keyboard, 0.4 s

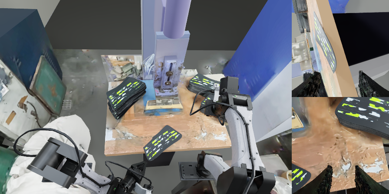R 303 686 399, 7 92 39, 99 0 -17, 30. L -9 834 192, 55 41 73, -25 91 -32, 48. Camera 853, 0 82 57, 100 0 0

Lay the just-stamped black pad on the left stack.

R> x1 L> d1 r1 x1
